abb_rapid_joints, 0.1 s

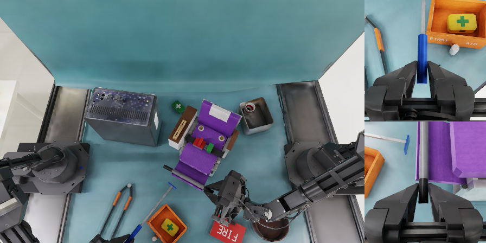R joints 33 5 38 -71 44 111, -92 -70 115, 35 68 -64, 89 -46 0, 12. L joints -61 24 15 40 79 -129, -237 182 77, 58 -42 -70, -61 -79 -4, 14. Camera -189 14 860, 42 1 -91, 1 -100 0
T_ROB_R: MoveAbsJ [32.5,5.0,37.7,-71.3,44.5,111.5], vmax, fine, tool0;
T_ROB_R: g_MoveTo 11.8;
T_ROB_L: MoveAbsJ [-60.7,23.7,14.9,39.9,78.6,-129.2], vmax, fine, tool0;
T_ROB_L: g_MoveTo 13.7;

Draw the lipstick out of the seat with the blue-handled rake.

T_ROB_R: MoveAbsJ [32.1,5.2,37.1,-70.8,44.2,110.8], vmax, fine, tool0;
T_ROB_R: g_MoveTo 6.4;
T_ROB_L: MoveAbsJ [-50.3,20.8,14.4,40.1,72.0,-121.7], vmax, fine, tool0;
T_ROB_L: g_MoveTo 0.0;
